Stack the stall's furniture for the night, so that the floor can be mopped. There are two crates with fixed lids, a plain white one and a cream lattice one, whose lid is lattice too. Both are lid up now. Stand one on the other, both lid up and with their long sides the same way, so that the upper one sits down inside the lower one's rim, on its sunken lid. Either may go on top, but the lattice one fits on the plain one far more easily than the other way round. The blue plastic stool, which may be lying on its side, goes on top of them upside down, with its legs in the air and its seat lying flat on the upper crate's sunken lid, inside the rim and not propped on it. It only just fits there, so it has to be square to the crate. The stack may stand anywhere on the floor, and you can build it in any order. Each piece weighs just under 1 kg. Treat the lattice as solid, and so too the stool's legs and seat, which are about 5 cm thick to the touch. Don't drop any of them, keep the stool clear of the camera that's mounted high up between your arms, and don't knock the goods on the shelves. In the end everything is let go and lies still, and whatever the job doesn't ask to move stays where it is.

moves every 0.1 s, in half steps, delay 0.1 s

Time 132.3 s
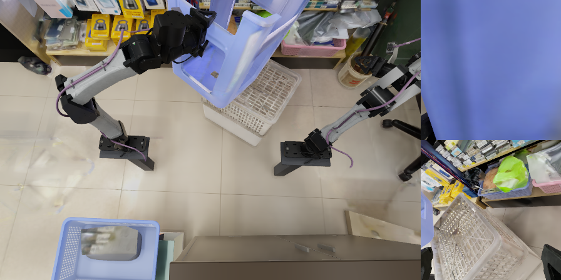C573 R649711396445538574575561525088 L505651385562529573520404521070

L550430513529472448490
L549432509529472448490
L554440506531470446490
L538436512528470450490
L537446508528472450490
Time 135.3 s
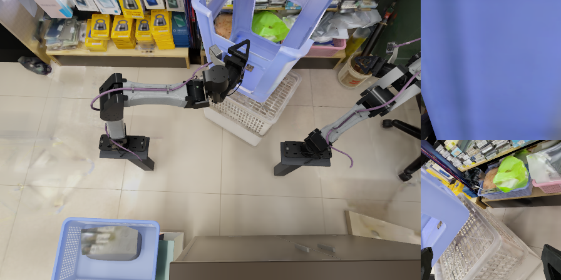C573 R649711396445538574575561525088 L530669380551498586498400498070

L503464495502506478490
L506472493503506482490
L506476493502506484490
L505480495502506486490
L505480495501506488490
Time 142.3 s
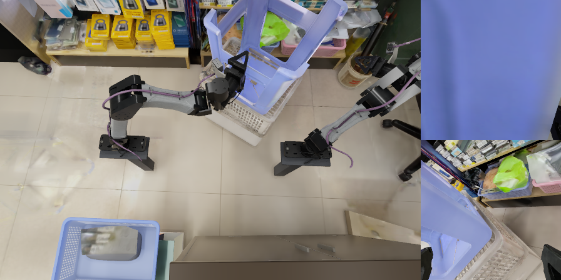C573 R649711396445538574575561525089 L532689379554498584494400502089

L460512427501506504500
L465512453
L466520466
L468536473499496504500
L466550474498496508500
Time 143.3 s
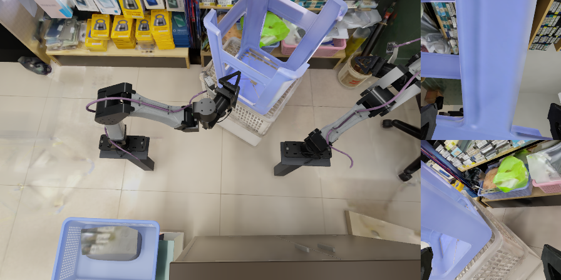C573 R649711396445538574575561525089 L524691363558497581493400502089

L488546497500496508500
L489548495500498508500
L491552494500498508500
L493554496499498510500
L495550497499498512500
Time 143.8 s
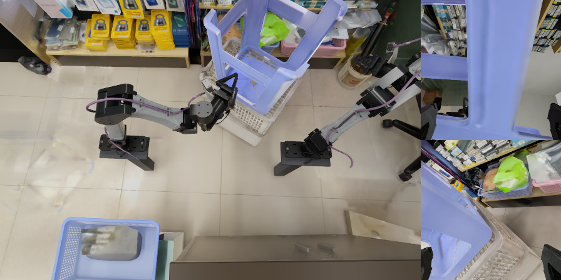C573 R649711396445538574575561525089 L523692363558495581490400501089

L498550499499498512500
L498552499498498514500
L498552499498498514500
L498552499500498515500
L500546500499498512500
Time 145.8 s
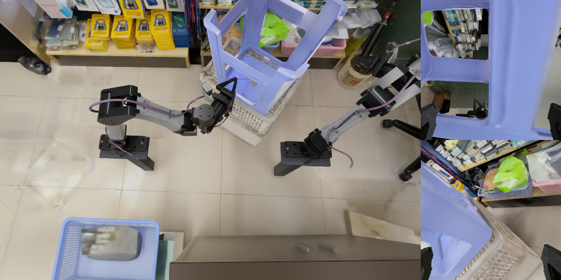C573 R649711396445538574575561525089 L522699362557499582497400502089

hold
hold
hold
hold
hold
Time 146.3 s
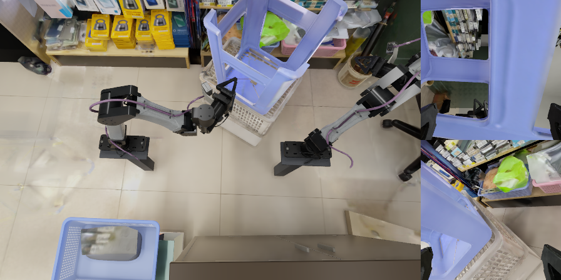C573 R649711396445538574575561525089 L522699362557499582496400502089

done
